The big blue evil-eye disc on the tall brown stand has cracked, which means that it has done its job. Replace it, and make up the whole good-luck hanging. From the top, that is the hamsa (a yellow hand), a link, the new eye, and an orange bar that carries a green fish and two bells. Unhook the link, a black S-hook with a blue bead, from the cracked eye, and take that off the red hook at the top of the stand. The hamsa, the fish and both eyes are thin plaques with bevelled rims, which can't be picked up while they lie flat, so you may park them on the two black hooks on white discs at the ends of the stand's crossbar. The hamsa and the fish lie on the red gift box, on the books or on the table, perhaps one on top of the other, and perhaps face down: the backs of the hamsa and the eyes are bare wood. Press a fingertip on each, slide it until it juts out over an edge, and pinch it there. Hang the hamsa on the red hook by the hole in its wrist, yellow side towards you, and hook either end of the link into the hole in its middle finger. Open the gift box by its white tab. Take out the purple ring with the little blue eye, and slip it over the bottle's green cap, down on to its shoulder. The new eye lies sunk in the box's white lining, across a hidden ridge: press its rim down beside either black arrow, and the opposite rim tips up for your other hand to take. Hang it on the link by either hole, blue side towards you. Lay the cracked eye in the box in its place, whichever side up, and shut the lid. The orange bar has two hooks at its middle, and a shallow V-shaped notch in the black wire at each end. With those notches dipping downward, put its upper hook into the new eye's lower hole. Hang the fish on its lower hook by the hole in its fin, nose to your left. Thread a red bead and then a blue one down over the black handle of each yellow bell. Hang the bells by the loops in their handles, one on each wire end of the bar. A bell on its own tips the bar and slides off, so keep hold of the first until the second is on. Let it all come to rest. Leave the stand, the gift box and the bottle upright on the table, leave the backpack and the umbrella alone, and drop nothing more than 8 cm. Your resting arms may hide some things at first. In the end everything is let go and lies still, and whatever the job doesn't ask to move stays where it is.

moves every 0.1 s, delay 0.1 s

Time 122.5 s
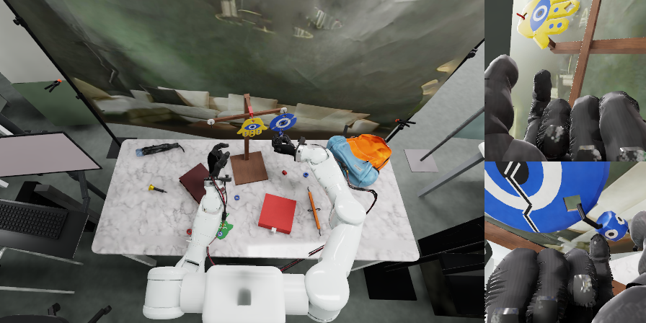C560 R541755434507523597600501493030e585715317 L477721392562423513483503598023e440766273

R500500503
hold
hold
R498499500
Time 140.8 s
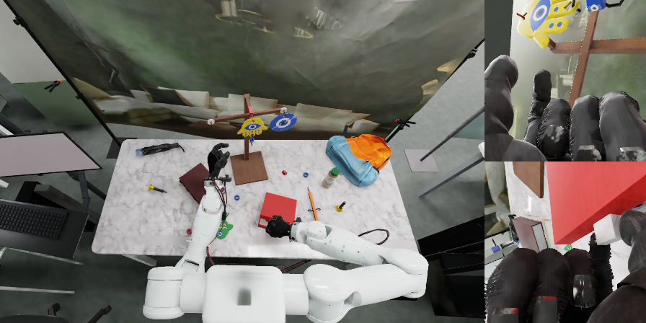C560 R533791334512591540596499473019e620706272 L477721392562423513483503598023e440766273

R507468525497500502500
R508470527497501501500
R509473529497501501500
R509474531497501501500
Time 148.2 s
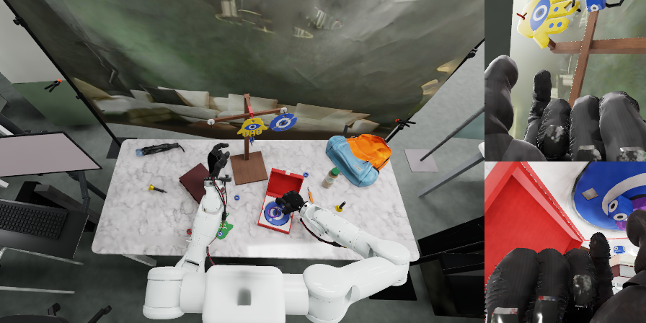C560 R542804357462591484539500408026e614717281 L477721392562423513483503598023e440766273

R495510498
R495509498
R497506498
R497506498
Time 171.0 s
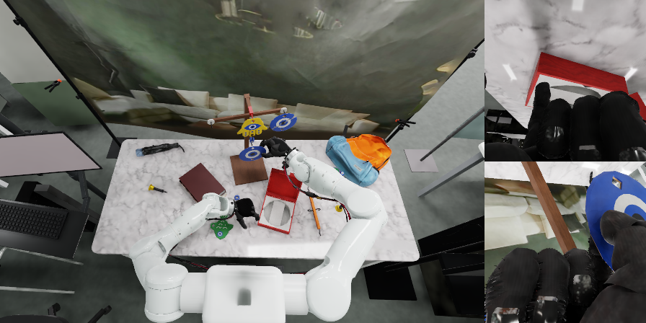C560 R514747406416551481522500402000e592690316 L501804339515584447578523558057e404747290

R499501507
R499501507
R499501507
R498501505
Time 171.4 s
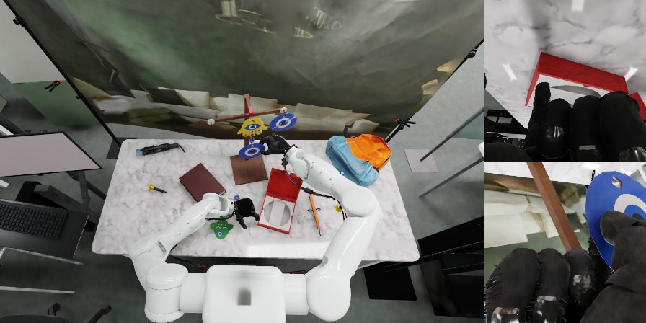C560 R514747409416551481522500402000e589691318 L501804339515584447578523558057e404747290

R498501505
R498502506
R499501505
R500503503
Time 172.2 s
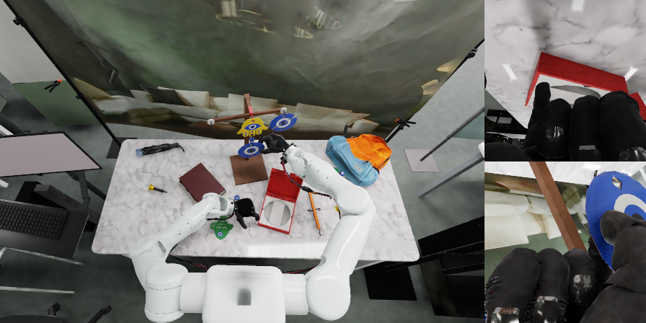C560 R513749411416551481522500402000e587693319 L501804339515584447578523558057e404747290

hold
R500500500500500500533
R500500500500500500533
R500500500500500500520
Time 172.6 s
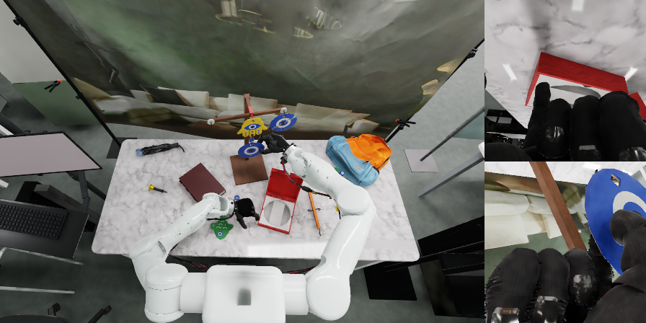C560 R513749412416551481522500402019e587693319 L501804339515584447578523558057e404747290

hold
hold
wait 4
R504497501
R508495502
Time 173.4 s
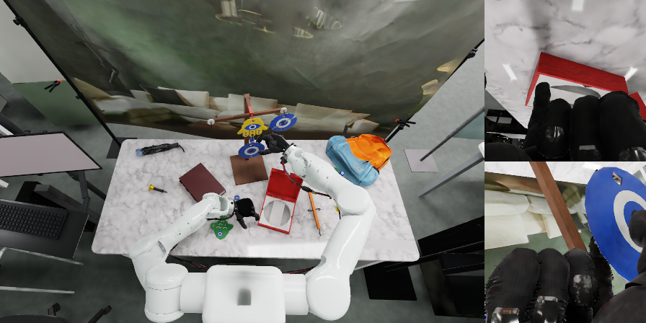C560 R513749411416551481522500403029e587693319 L501804339515584447578523558057e404747290

R519489505
R527483507
R535479507500503502500
R539479505500504503500
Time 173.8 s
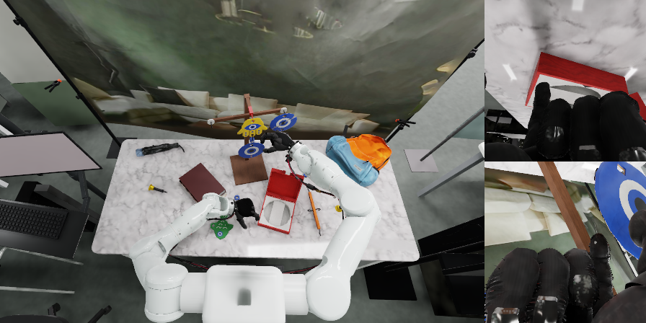C560 R522744413416550481522500402029e591691316 L501804339515584447578523558057e404747290

R547476505500506504500
R552473506499507506500
R555470514499507507500e518503485
R554470522500507506500e510507492
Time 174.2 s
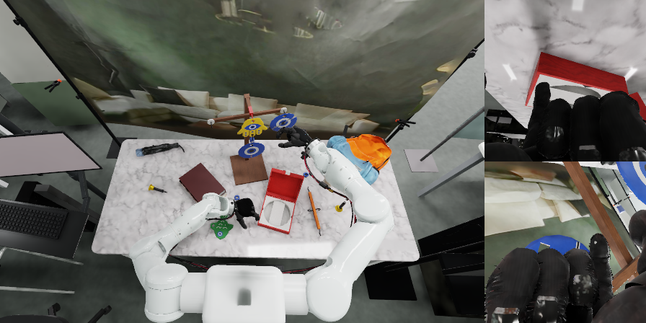C560 R541734415411543487514499401029e597690312 L501804339515584447578523558057e404747290

R551469530501508507500
R549472533500508506500
R540478531500507505500
R533481527500506504500
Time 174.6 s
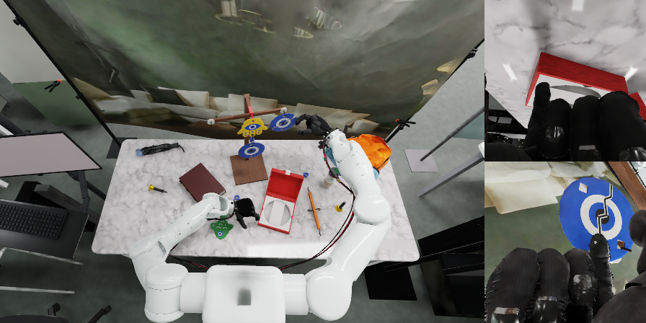C560 R560723427406535496504500400029e595693313 L501804339515584447578523558057e404747290

R523489520499505504500
R517492516500505503500
R509498512500503502500
R504499509500503502500
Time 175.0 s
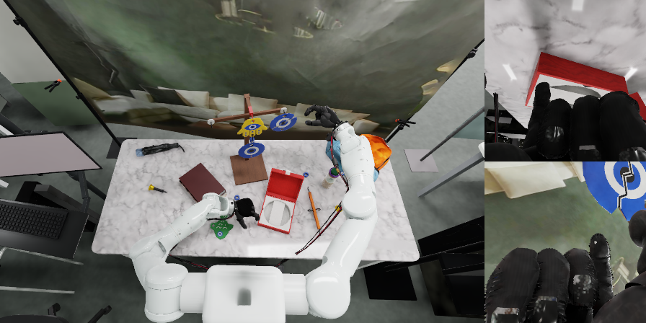C560 R567719433405530501499500400029e590698317 L501804339515584447578523558057e404747290

R496504507500503503500
R492507505500503503500
R484512502499502502500
R480514500499502502500
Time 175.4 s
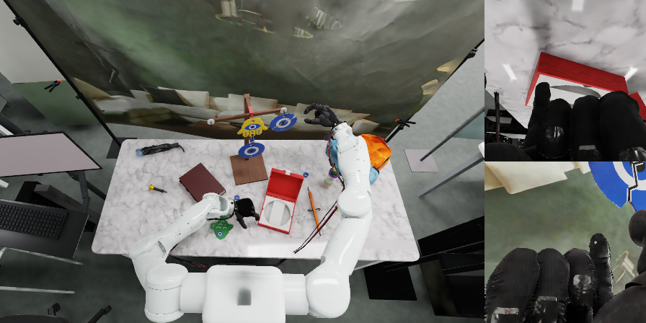C560 R564721436404527506494500400029e588699318 L501804339515584447578523558057e404747290

R485510499
R489507499499501501500
R496503500
hold
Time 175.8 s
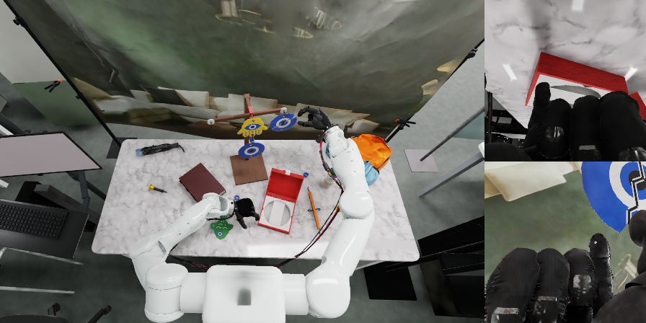C560 R559725436403525507493499400029e589699318 L501804339515584447578523558057e404747290

R502499500
R503499501
hold
hold
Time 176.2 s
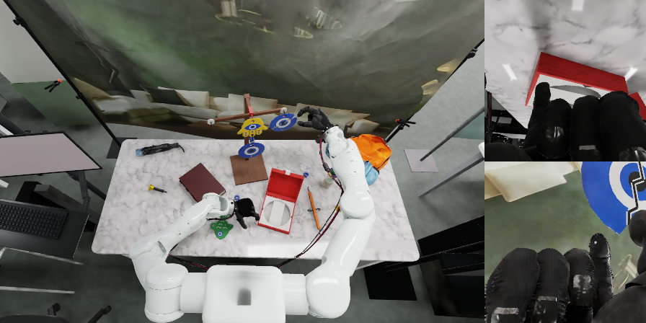C560 R560724436404525508492499400029e589699318 L501804339515584447578523558057e404747290

hold
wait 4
R493501499
R488502498500499499500
R487503497
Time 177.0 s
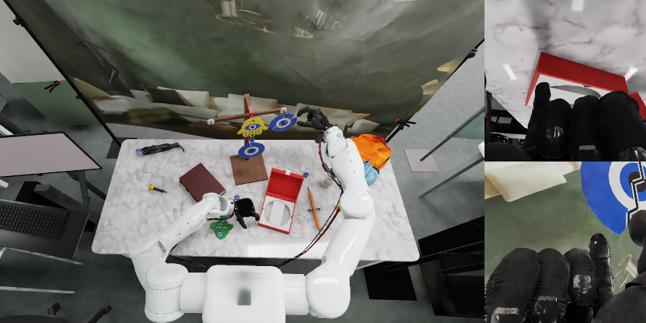C560 R557725436404526506493499400029e589698318 L501804339515584447578523558057e404747290

R493501498
R494501498
R495501499
R495502499
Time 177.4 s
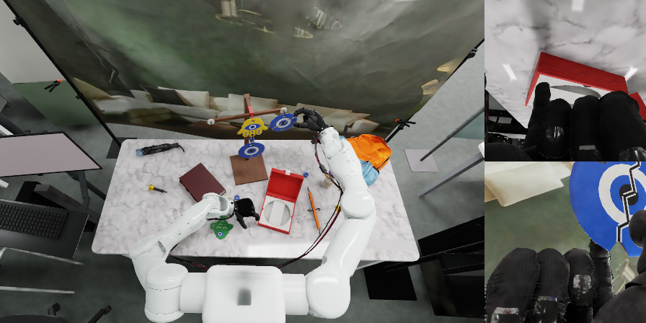C560 R553726435404526506493499400029e590697317 L501804339515584447578523558057e404747290

R495502498
R496501498
hold
hold
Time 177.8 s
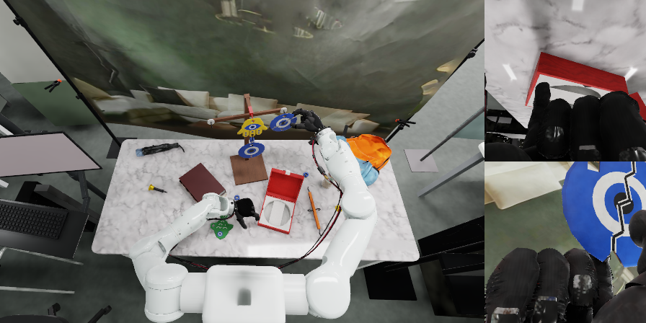C560 R551727434404526506494499400029e590697317 L501804339515584447578523558057e404747290

R502499501
R502499501
hold
R501500500500500499469
R501500500500500499469
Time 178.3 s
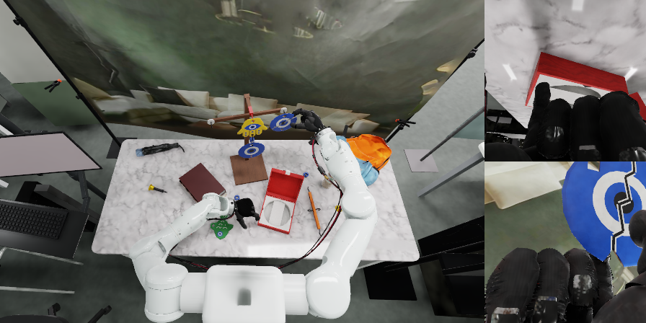C560 R552727434404526506493499400008e590697317 L501804339515584447578523558057e404747290

R501500500500500500494
hold
hold
hold
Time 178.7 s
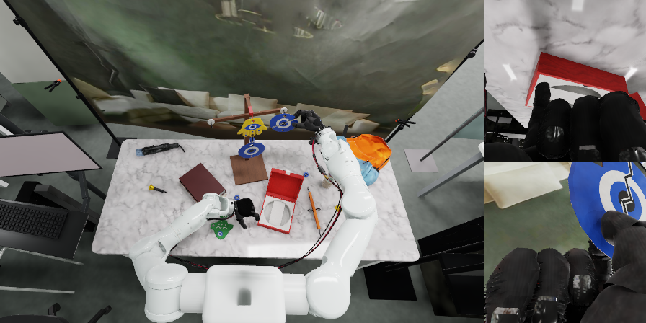C560 R552726434404526506494499400000e591696317 L501804339515584447578523558058e404747290

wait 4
R501497500
R501494500
R501493496
R502492493
R502494487
R502495483
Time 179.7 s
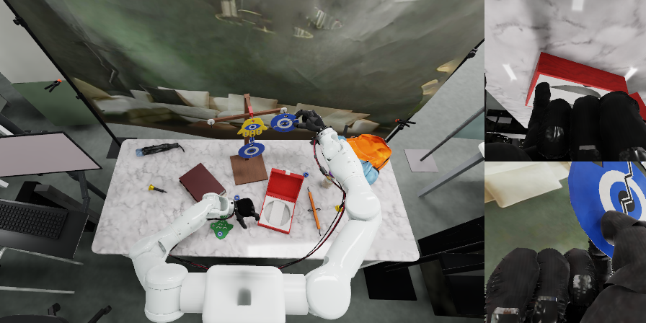C560 R553724432404526506493499400000e594694314 L501804339515584447578523558058e404747290

R502500479498501500500
R500503477496502500500
R497510470491505501500
R496516465487508503500
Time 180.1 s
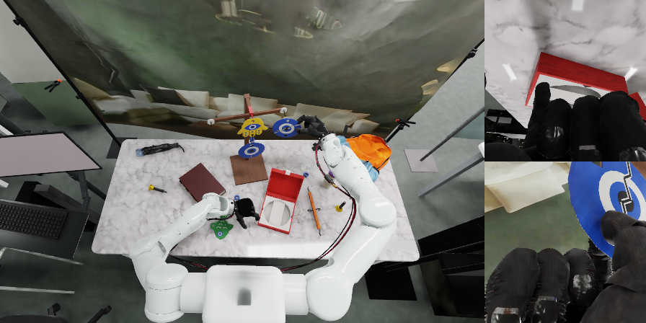C560 R554727423404527510487492401000e603691306 L501804339515584447578523558058e404747290

R494523455483511504500
R492526449481512504500
R491528443479513504500e526505460
R491530441478514505500e521508462
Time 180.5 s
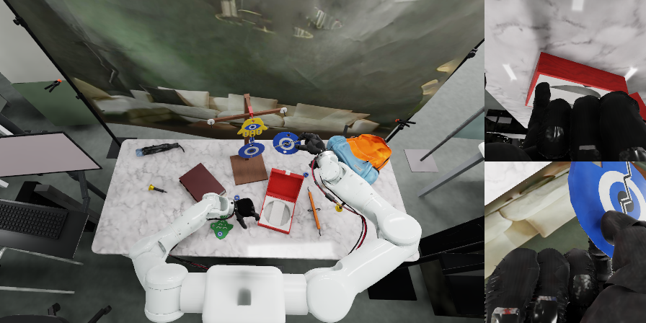C560 R554738405406527522469465411000e612689292 L501804339515584447578523558058e404747290

R490533442478515506500
R490537444477514505500
R492541448477514504500
R493545451477515504500
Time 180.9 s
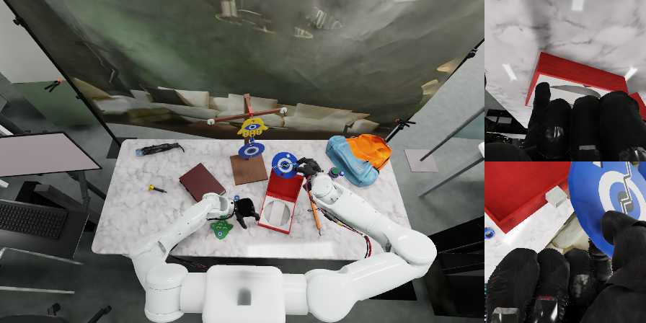C560 R553753384411528535455437437000e617692283 L501804339515584447578523558058e404747290

R493549454477515504500
R494550456478514504500
R495550457478514504500
R495551456477514504500
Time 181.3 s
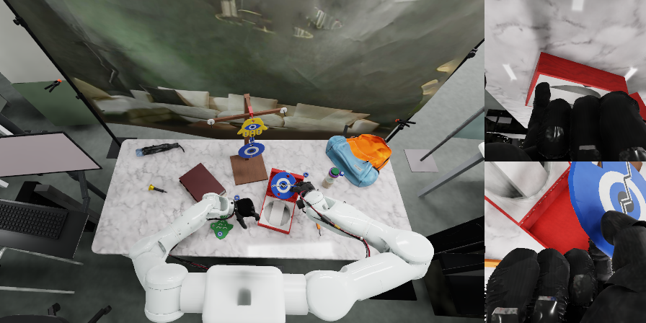C560 R552774366418536545449418473000e617694284 L501804339515584447578523558058e404747290

R495546461479513503500
R496541465482512502500
R498532473486509502500e496513508
R498527478488507502500e497512505
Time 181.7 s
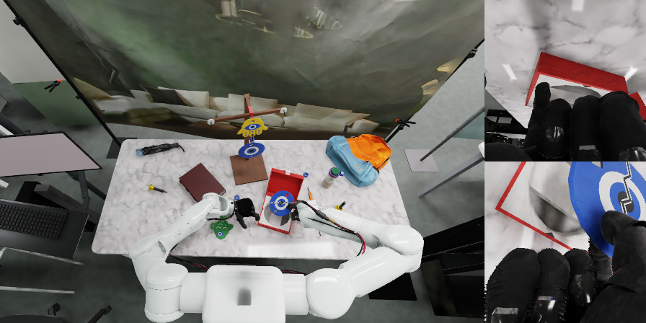C560 R551790352425545548451413505000e615697288 L501804339515584447578523558058e404747290

R498517487493505501500
R498510492496503501500
R499504497
hold
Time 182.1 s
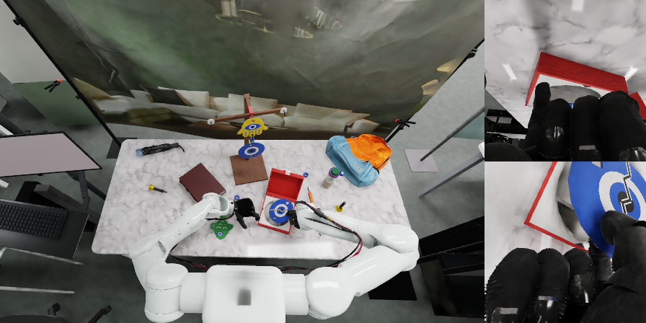C560 R551796348427547549453413514000e614700289 L501804339515584447578523558058e404747290

R498499501
R498499500
R498499500
R498499500
R498499501
R498499501
R498499500
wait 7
R497506501501500499500
R494512502
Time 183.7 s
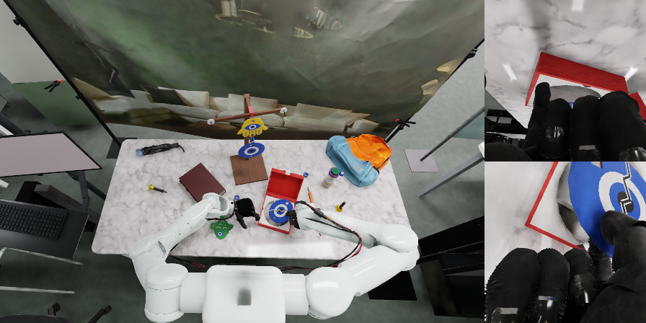C560 R550796348427547549453413513000e614701291 L501804339515584447578523558058e404747290

R493516501501500498500
R495517501
R495516500
R496514500
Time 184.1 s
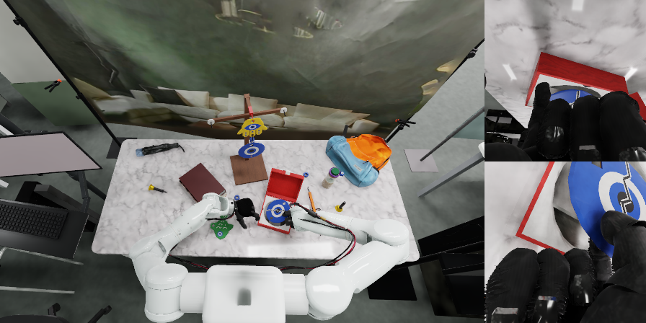C560 R547801349427547550452413512000e611703295 L501804339515584447578523558058e404747290

R498508500
R501507499499500498500
R502508499499500496500
R502508498499500496500
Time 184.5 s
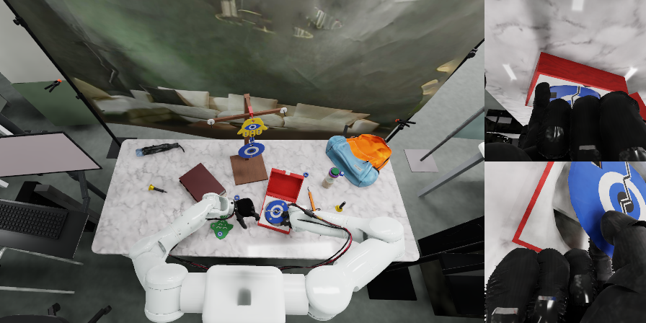C560 R546804349428549550450414512000e609705297 L501804339515584447578523558058e404747290

R503508498499500496500
R505509498498500496500
R506510497498500495500
R505507497498500497500
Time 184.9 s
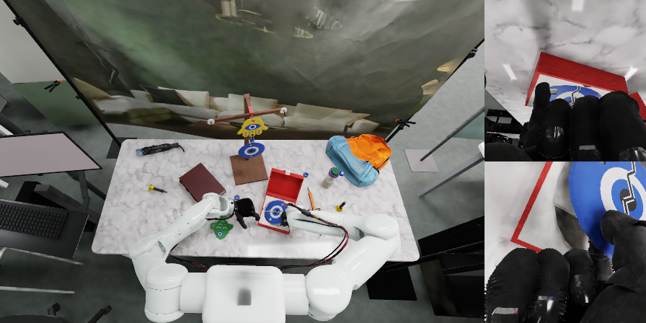C560 R546806350431553549445417513000e607706300 L501804339515584447578523558058e404747290

R504505497
R503504497
R503503497
R503503497
R503503497
R503503497
R503503497
R503503498
R502503498
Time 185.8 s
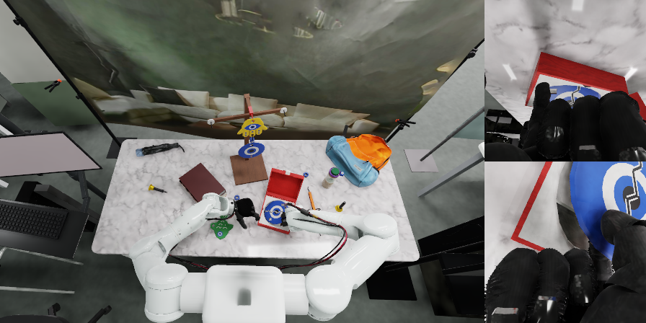C560 R547807349431554549445418514000e607706300 L501804339515584447578523558058e404747290

R502502498
R502501499
R501501499
R501501499
R501501499
R501501499
R501501499
R501501499
hold
R501501499500500499514
R501501500500500499513
R499499501500500500509
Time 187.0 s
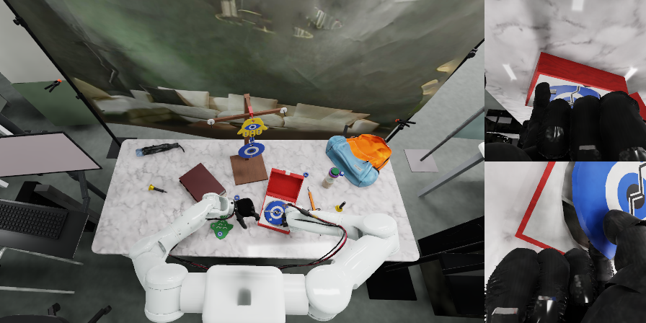C560 R548808348432555548444419514007e607706300 L501804339515584447578523558058e404747290

R499499502
R499499502
R499499502
R499499502
hold
R503498499
R506496497
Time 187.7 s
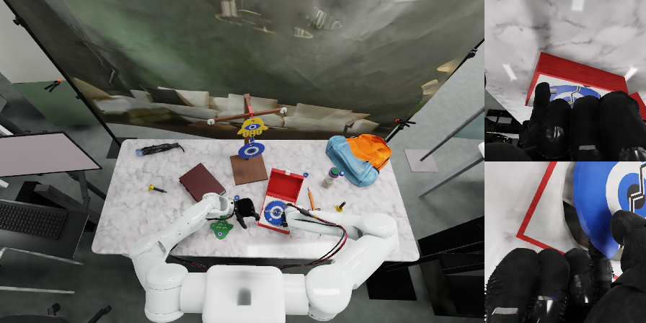C560 R547808348432555548444418514009e607706300 L501804339515584447578523558058e404747290

R511494494
R512492494
R511488494
R509483496
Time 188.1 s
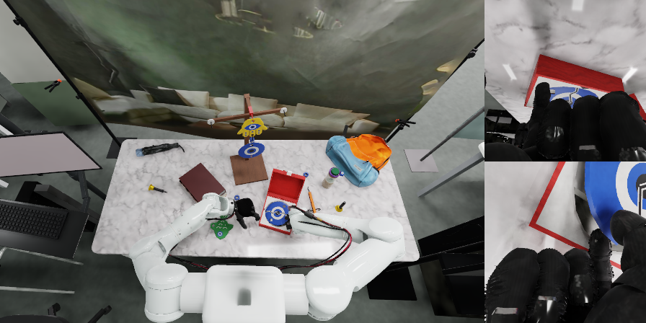C560 R553806344433557548443419516010e611704295 L501804339515584447578523558058e404747290

R508477497
R508474497
R505478499
R502484501
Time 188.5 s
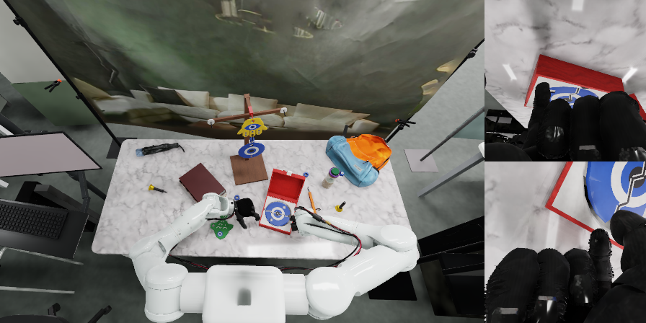C560 R557799341433556548443419516010e615701289 L501804339515584447578523558058e404747290

R499491503
R498494504
R498496504
R498496504
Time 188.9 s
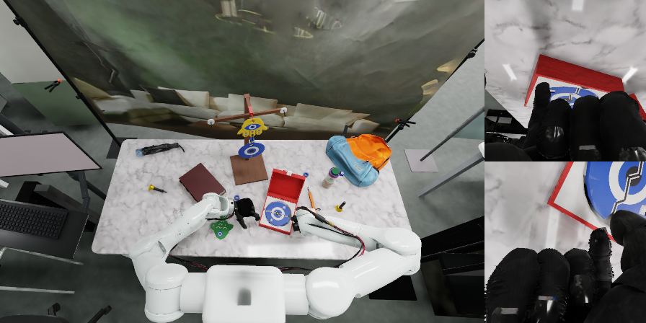C560 R557798341432556548443419515010e616700287 L501804339515584447578523558058e404747290

R498496504
R498496504
R498496504
R498496503
R499497502
R499499501
hold
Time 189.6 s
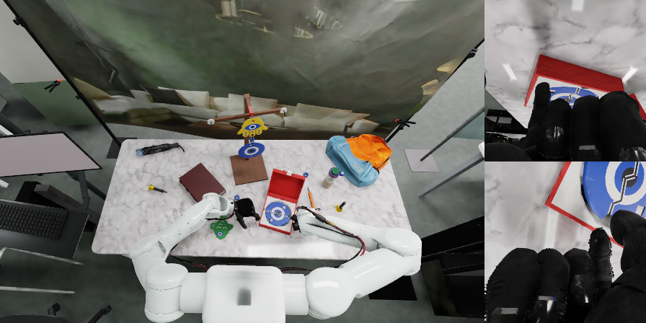C560 R557797342432556548444419515010e616700286 L501804339515584447578523558058e404747290

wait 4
R499498502503499500516 L497500495
R499497503505498499516 L493500491
R500496502509495497508 L484501480
R500494503514492495500 L476500472
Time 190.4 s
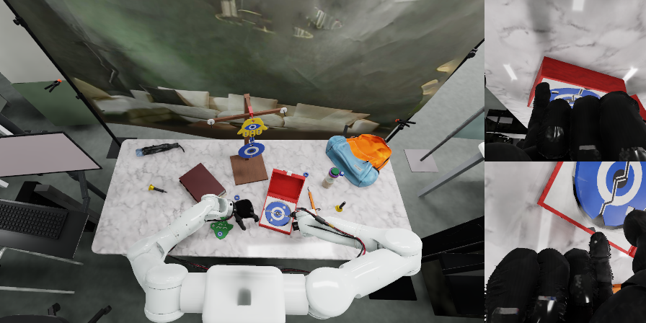C560 R556795344431553550442419507024e616700286 L499804337515584447578522558058e401747288

R499492503518490493500 L475501470
R499491503521489492500 L478501473
R499492503521488492500 L486500481
R500493503521488492500 L490500487
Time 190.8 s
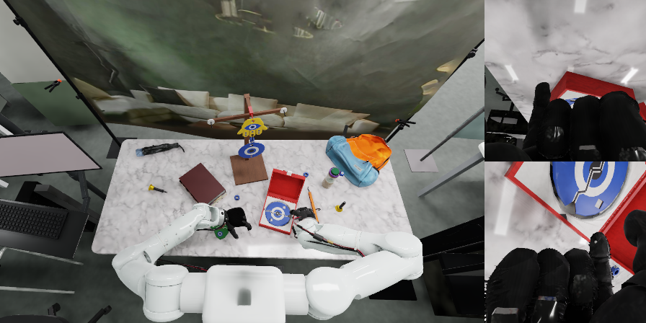C560 R556790348428544554435430470025e617701284 L489804326515584447578523558058e392742280

R500493504522488492500 L496500495
R501493504523488492500 L498501498
R501494505523488491500
R501494506523488491500
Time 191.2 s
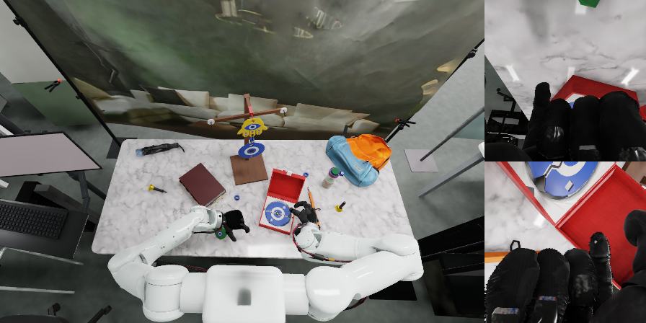C560 R555784352423533554437455437025e616705283 L488804324515584447578523558058e390741278

R501494507523488491500e498513500
R502494507523487490500e498514499
R503493508523488490500
R502492510523488490500
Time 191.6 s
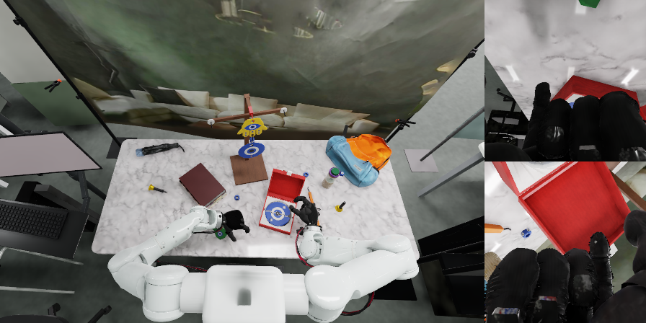C560 R554780355417527549446485417025e615709285 L488804324515584447578523558058e390741278

R501492511523487490500
R502491511523486489500e497514499
R502491511522486488500e499513495
R505490513522487488500
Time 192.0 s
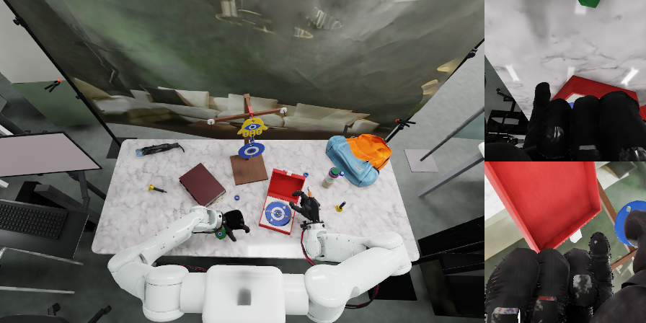C560 R553774359411525538468526409025e613712288 L488804324515584447578523558058e390741278

R503488514519486485500
R501487515516485482500
R502488517512485478500e506490494
R503490518509485476500e508488491
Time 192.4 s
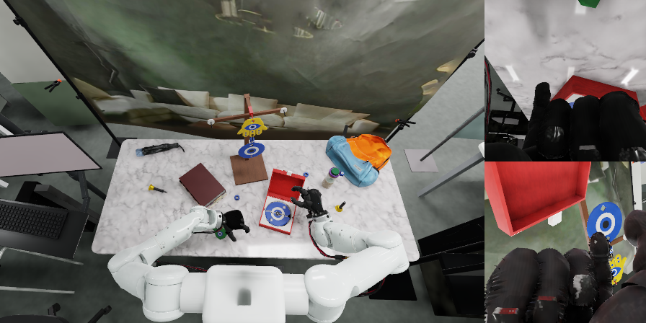C560 R551770363412541523501550413025e613711288 L488804324515584447578523558058e390741278

R505489520509487476500
R502490521509487476500
R501490521508486476500
R501491521508486475500
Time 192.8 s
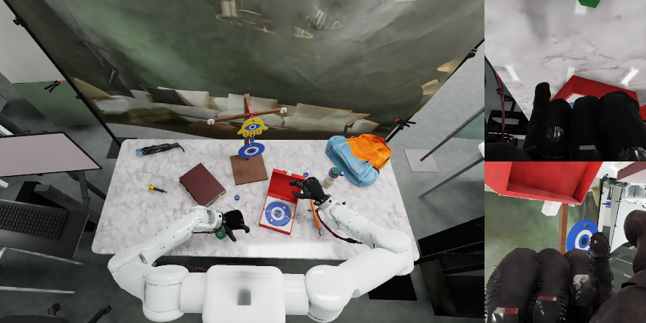C560 R552768370427568511536552423025e614706289 L488804324515584447578523558058e390741278

R499492522508486475500
R498492522508486476500
R498492521508485476500
R499493521508485476500
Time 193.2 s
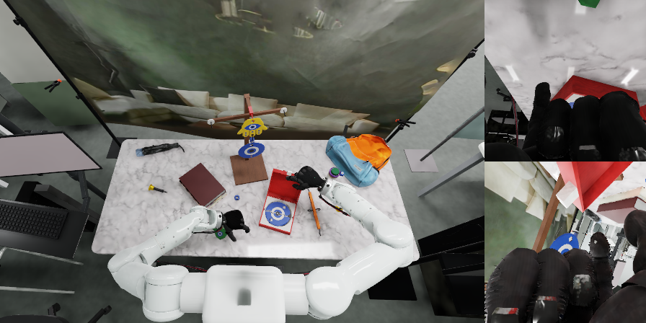C560 R551766377454589506568540439025e611699294 L488804324515584447578523558058e390741278

R498493522508486476500
R498493521507486476500
R497493519507487478500
R498494518507488480500
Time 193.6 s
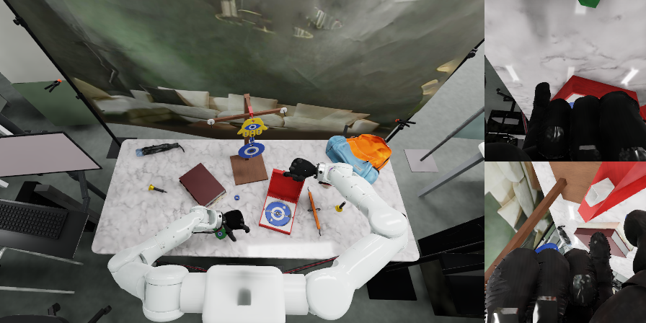C560 R550765384485598508589517458025e606694302 L488804324515584447578523558058e390741278

R499496513505490484500e488493513
R499496511503493488500e490495510
R498496508502496493500
R498498505502497495500
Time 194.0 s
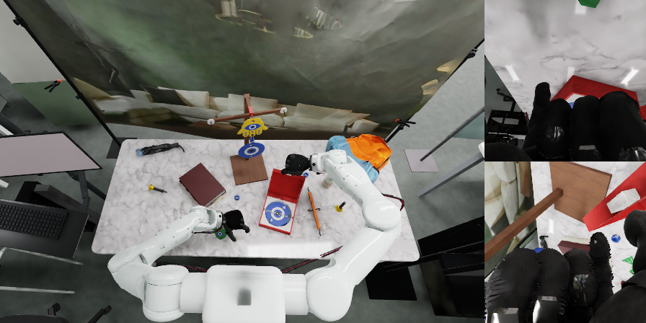C560 R549763388502599512595502469025e602690307 L488804324515584447578523558058e390741278

R501499503501499497500
hold
hold
hold
